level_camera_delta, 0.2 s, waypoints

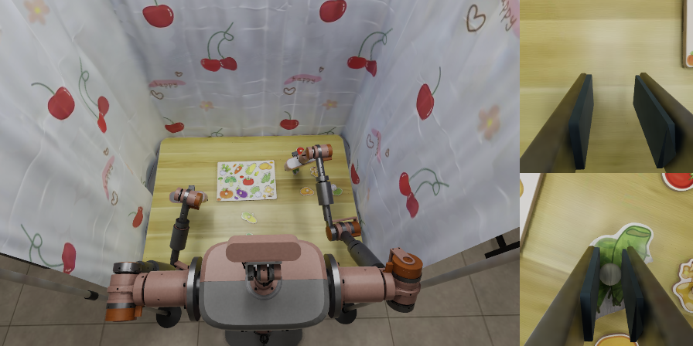R 165 1297 744, -9 94 34, 94 -4 35, 13. L -313 1291 564, -1 94 34, 100 0 2, 25. Camera 1382, -1 88 48, 100 1 0

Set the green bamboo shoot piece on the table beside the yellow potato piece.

R498508489496485496496 L500500500500500500501
